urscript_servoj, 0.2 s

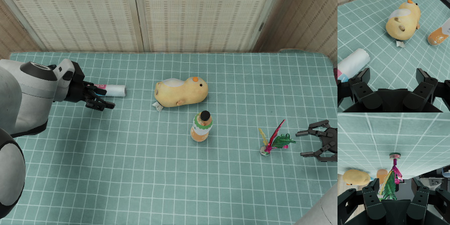R joints -31 41 -27 -109 43 79 -36, 329 -495 93, 1 91 -42, -100 2 0, 58. L joints -16 19 22 -130 -68 122 63, 518 163 120, 7 -70 -71, -80 -46 38, 82. Camera 140 -45 880, 38 -1 -92, -4 -100 -1
servoj([-0.5330, 0.7146, -0.4789, -1.9019, 0.7531, 1.3723, -0.6342]) # right
rq_move(82) # right
servoj([-0.2799, 0.3352, 0.3852, -2.2622, -1.1853, 2.1250, 1.1055]) # left
rq_move(10) # left

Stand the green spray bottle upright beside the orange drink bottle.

rq_move(81) # right
servoj([-0.2743, 0.3512, 0.4184, -2.2122, -1.0919, 2.1291, 0.9722]) # left
rq_move(33) # left
